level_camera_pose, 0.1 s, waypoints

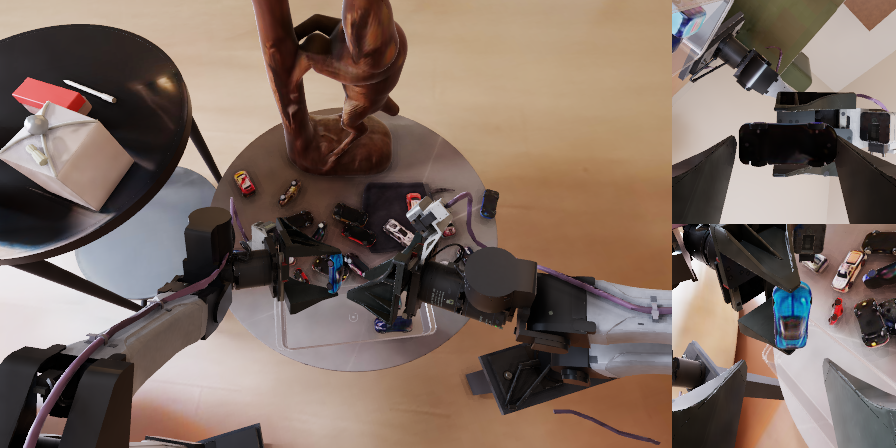R 42 568 176, -87 27 40, 48 57 67, 57. L -10 591 201, 94 25 22, 5 -76 64, 72. Camera 738, 0 90 43, 100 0 0
R510642294413527540548557567057 L498648300594525522505424564072

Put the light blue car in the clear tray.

R505644299413527541549556567058 L498648300594525522506423564031
